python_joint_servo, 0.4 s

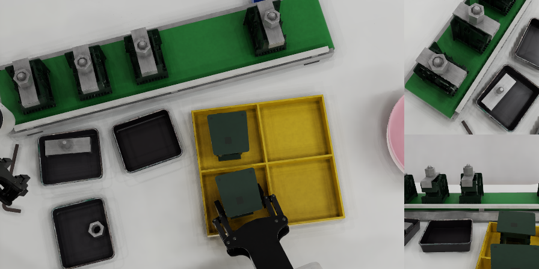R joints -16 129 -166 -59 -98 53 124, 278 -46 39, 88 15 -45, 17 -99 0, 53. L joints -49 -66 151 78 -95 -47 23, 372 238 118, 14 -20 -97, -82 -57 0, 25. Camera 166 35 950, 23 -5 -97, -22 -97 0
right.servo_j([-0.287, 2.249, -2.904, -1.023, -1.713, 0.921, 2.163])
right.gripper.move(0.053)
left.servo_j([-0.862, -1.154, 2.641, 1.360, -1.664, -0.824, 0.410])
left.gripper.move(0.025)

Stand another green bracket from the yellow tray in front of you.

right.servo_j([-0.327, 2.095, -2.878, -1.248, -1.788, 0.804, 2.111])
right.gripper.move(0.047)
left.gripper.move(0.024)
